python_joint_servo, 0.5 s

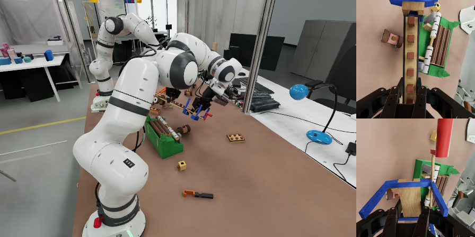R joints 33 37 -5 -78 27 87 98, 464 -134 195, -58 16 -80, -80 -29 52, 42. L joints -24 22 -18 -106 -27 116 37, 382 59 189, -43 -33 -84, -77 -36 53, 32. Camera 53 -936 716, 30 79 -53, 93 -36 0
right.servo_j([0.572, 0.638, -0.093, -1.366, 0.474, 1.515, 1.718])
right.gripper.move(0.042)
left.servo_j([-0.415, 0.385, -0.321, -1.849, -0.469, 2.030, 0.640])
left.gripper.move(0.032)

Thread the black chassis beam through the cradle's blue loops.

right.servo_j([0.572, 0.642, -0.092, -1.359, 0.460, 1.512, 1.717])
right.gripper.move(0.004)
left.servo_j([-0.417, 0.398, -0.325, -1.835, -0.466, 2.026, 0.634])
left.gripper.move(0.000)
